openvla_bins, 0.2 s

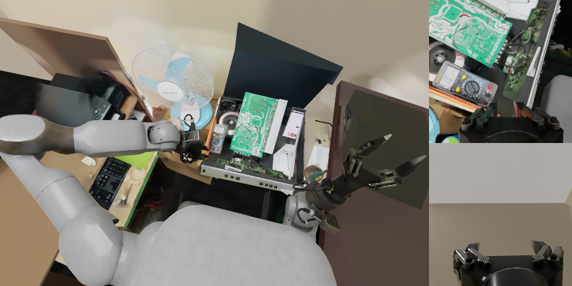R 382 9 435, 42 -63 -65, 88 46 12, 88. L -29 47 958, 45 24 86, 13 94 -32, 27. Camera 1028, 0 -37 -93

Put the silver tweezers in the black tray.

128 128 128 128 128 128 255 146 139 124 127 131 153 81
